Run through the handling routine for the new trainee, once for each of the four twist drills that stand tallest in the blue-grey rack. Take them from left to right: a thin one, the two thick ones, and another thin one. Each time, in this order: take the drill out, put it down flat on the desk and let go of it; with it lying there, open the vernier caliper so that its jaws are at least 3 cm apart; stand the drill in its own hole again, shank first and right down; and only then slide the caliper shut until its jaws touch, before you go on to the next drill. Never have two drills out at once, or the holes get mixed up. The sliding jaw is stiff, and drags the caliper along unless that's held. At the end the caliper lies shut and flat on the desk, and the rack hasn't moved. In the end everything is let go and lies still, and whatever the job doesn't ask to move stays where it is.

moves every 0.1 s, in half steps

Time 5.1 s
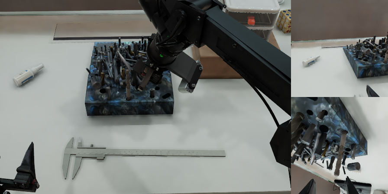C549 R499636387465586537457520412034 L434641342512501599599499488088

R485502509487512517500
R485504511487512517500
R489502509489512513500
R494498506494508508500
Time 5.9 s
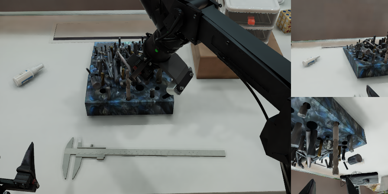C549 R494638390456584531446503416034 L434641342512501599599499488088

R496498504496504506500
R500494502
R502496500
R504496500
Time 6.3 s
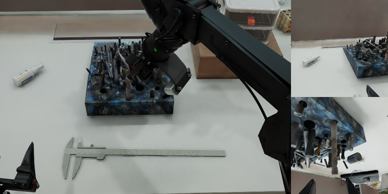C549 R493638390455584531445501417034 L434641342512501599599499488088

R504496500
R504498500
R502500498
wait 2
R494508504
R486518507
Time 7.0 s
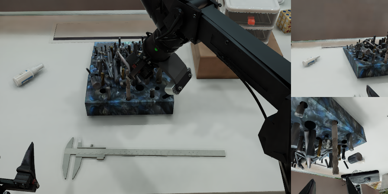C549 R494639390455584531444500417034 L434641342512501599599499488088

R479524509502498502500
R479522511
R479520509
R482518507
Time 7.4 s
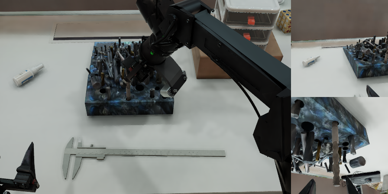C549 R491643392454583531444500417034 L434641342512501599599499488088

R488512503
R490510503502500502500
R490508505
R490510505
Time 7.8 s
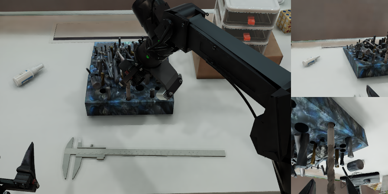C549 R489645392454583531445500417034 L434641342512501599599499488088

R488510505
R490512503
R494508502
R496502502
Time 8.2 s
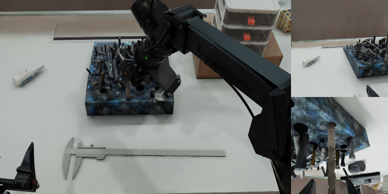C549 R489646393453583531445500417034 L434641342512501599599499488088

R496502502
R496502502
R496502502
hold
hold
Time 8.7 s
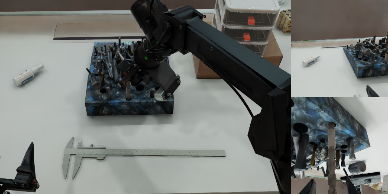C549 R488646394453583531445500417034 L434641342512501599599499488088

hold
hold
R500500500500500502465
R500498500500500502465
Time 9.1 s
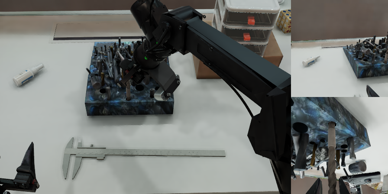C549 R488647394453583531445500417015 L434641342512501599599499488088

R500500498500500500480
R500498498500500500491
R500498498500500500491
R500498498500500500491
R504490496502500504491
R508484495504500506491
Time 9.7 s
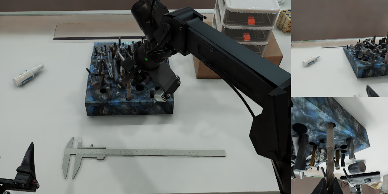C549 R488647393453582532445500417009 L434641342512501599599499488088

R513470489509498517491
R519460485516498525491
R513446489511508519491
R502438496503518510491
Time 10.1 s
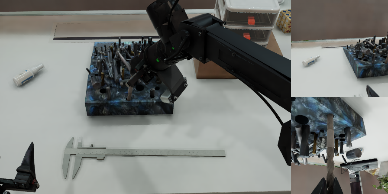C549 R491640391445575538442499419009 L434641342512501599599499488088

R504450494500514498491
R509460487503506490491
R517474485505496482491
R521482487510490477491
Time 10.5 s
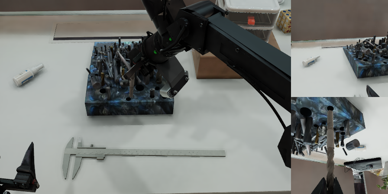C549 R492633388451577540441504420009 L434641342512501599599499488088

R525488488512480473491
R527494488514476469491
R529500490516472467491
R531504490516470467491
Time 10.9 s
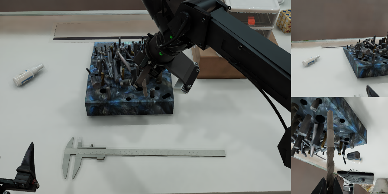C549 R497633386460583540455520413009 L434641342512501599599499488088

R531504492518470469491
R531508490518468467491
R531514492518468467491
R532516494518468467491
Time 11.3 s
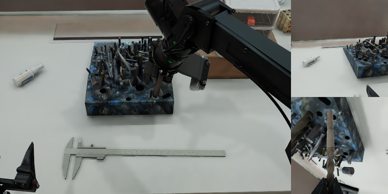C549 R503636384469586540478535409009 L434641342512501599599499488088

R530516496518468467491 L504500502496506506466
R528514500520468467491 L508502506491512509466
R526516500520470467491 L517498509487520515480
R526516500520470469491 L523492510487526519500
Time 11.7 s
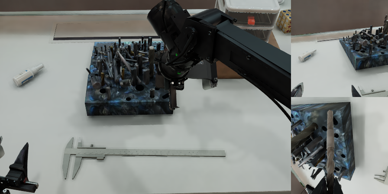C549 R509641382478588542504544410009 L435643343519511598598504480055

R526518502520470469491 L525492512486530523500
R524516502520470469491 L527496514484534525500
R524518504520472469491 L529500514482534527500
R526518504520472469491 L531500514482534527500
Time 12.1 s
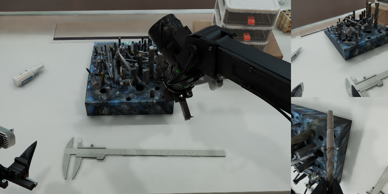C549 R513646381485587547530549418009 L439643346535527590591514461055

R524520502520474469491 L529504514480534527500
R524520502520474469491 L527506514480534527500
R526520502520474469491 L527510514480532527500
R524520502520474469491 L527512512480532525500
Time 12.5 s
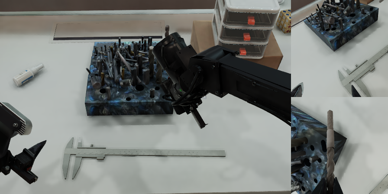C549 R518651379493585552552548429009 L443645349545546576578521441055

R524520502520474469491 L527512512480534525500
R524520502522474469491 L527514510480534525500
R526522502522474467491 L527516510481534523500
R526522504522474467491 L525520510481532523500
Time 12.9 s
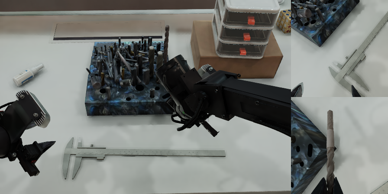C549 R523658377498581559572542445009 L448648352550563559561522424055

R526524504522472467491 L523522510480532525500
R526522502522472467491 L523524510480532525500
R526522502522472467491 L521526509478532525500
R526522502524474465491 L521528509478530527500
